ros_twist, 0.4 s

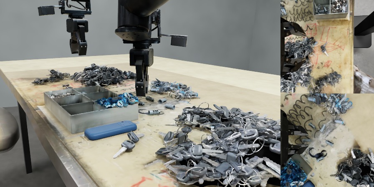R 413 -35 48, 1 0 -100, -72 -70 0, 29. L 341 282 136, 0 -1 -100, 1 100 -1, 68. Camera 6 -637 226, 54 81 -25, 83 -55 1

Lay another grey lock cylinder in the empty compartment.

right_twist: {linear: {x: -0.001, y: -0.002, z: -0.021}, angular: {x: 0.00, y: 0.01, z: -0.03}}
right_gripper: {position: 0.028}
left_twist: {linear: {x: 0.000, y: 0.000, z: 0.000}, angular: {x: 0.00, y: 0.00, z: 0.00}}
left_gripper: {position: 0.070}
